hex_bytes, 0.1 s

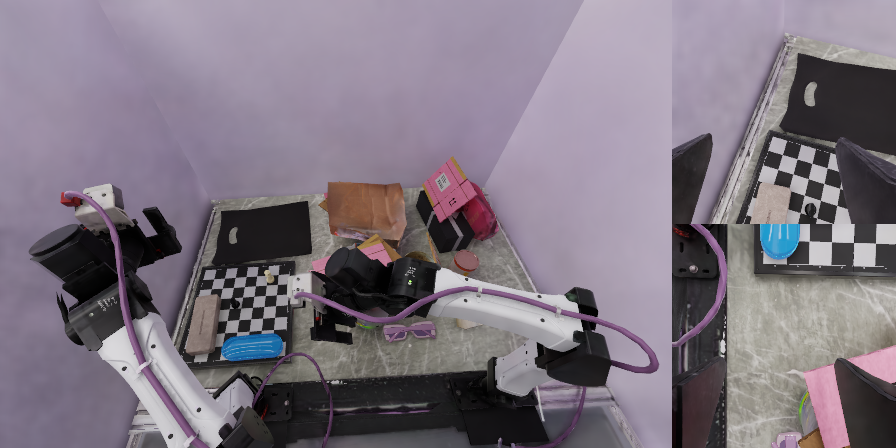R -46 592 211, -72 70 0, -7 -7 100, 78. L -404 440 332, -32 26 91, 94 0 33, 88. Camera 826, -2 78 63, 100 3 0

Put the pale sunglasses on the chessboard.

79C7FA77B7FE7E77FF1C5800800800800800800012
